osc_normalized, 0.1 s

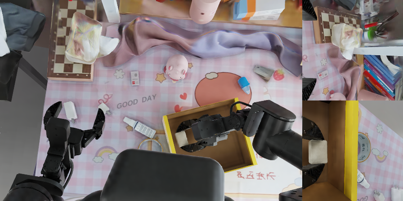R 194 -82 48, -19 61 -77, 95 30 0, 45. L 268 221 210, 81 -12 -58, -14 -99 1, 105. Camera 118 18 1263, 16 1 -99, 4 -100 0

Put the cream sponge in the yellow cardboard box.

[0.000, -0.001, -0.017, 0.000, 0.000, 0.000, 0.36, 0.000, 0.000, 0.000, 0.000, 0.000, 0.000, -1.00]
